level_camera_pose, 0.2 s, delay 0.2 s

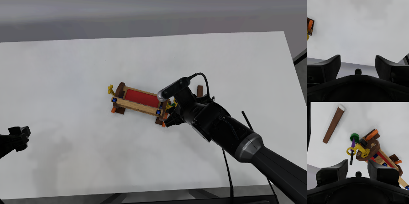R 83 594 179, -13 91 40, -86 9 -50, 40. L -351 491 76, -10 87 49, -97 2 -25, 65. Camera 774, 0 95 31, 100 0 0
R521649295487591540414509450040 L412623269490587549403502475065

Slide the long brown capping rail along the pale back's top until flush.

R541673296506598517400506500041 L412623269490587549403503475064
